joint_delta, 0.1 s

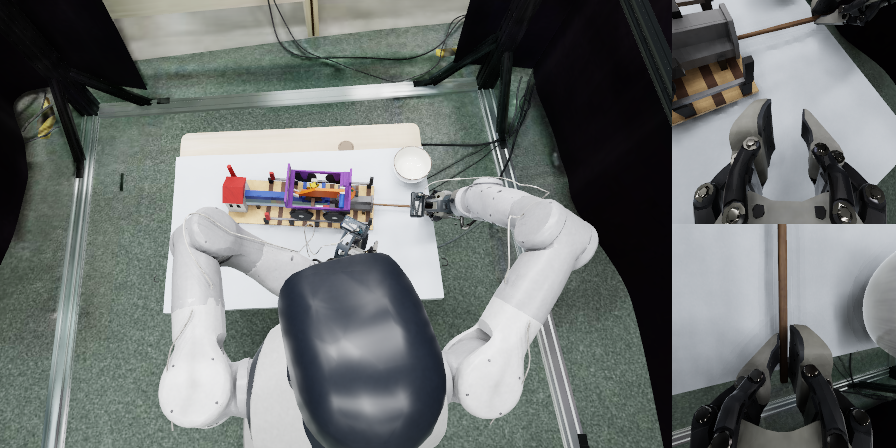R joints 23 -58 -86 -83 -25 -18 -23, 477 -272 27, 28 50 -82, 96 -12 25, 6. L joints 7 -84 41 -109 -50 37 47, 358 -106 87, 64 -59 -49, -55 -80 25, 24. Camera 9 16 1235, 33 -2 -94, -5 -100 0

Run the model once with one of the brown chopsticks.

R497494506496507503506494 L500500500500500500500501
